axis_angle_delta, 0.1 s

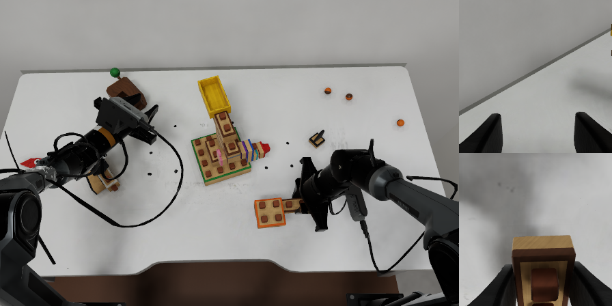R 245 -156 71, -2 26 -96, -100 -9 0, 31. L 471 202 163, 80 -51 -31, -57 -81 -14, 45. Camera -1 4 850, 44 0 -90, -2 -100 -1

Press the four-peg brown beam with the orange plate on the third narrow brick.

right position: -0.5 -3.1 1.0; rotation: -0.13 -0.04 0.99 4.1; gripper: 0.0
left rotation: -0.98 0.16 0.10 0.1; gripper: 4.6
